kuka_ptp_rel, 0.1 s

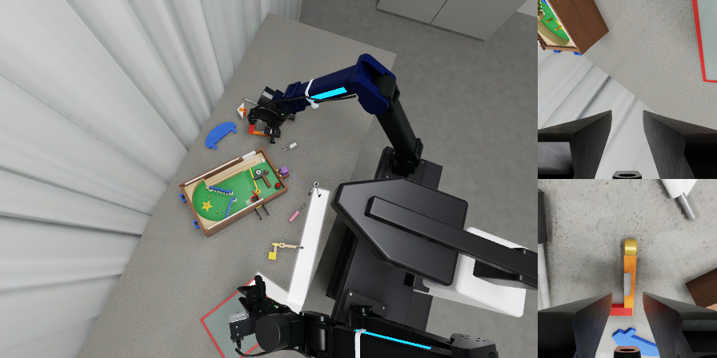R joints -1 131 86 -25 -1 -15, 481 -239 48, 30 6 -95, -25 97 -1, 33. L joints 18 67 29 -2 14 -29, 326 312 215, 77 1 -64, -42 76 -49, 30. Camera 303 190 962, 11 -26 -96, -92 -39 0

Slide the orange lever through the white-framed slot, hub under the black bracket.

R: GRIP(32.3)
